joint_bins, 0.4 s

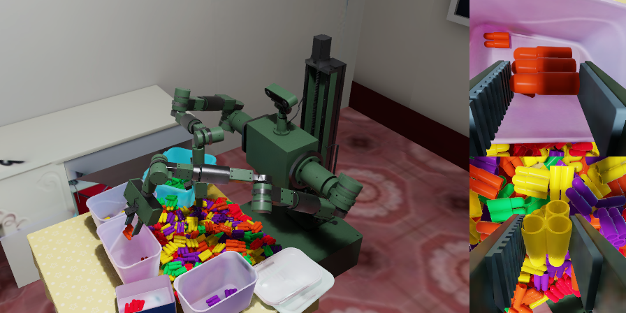R joints 24 107 9 -60 -72 -105 -77, 506 44 157, 2 -4 -100, -39 -92 3, 28. L joints -32 94 36 -30 43 -78 145, 787 83 201, 36 -18 -91, 8 -97 23, 42. Torso joints 208. Base. Camera 1170 1266 1306, -46 -68 -56, -83 56 0

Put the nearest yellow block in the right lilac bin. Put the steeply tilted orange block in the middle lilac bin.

129 119 126 125 128 131 139 41 128 128 128 128 128 128 128 85 128 128 128 128
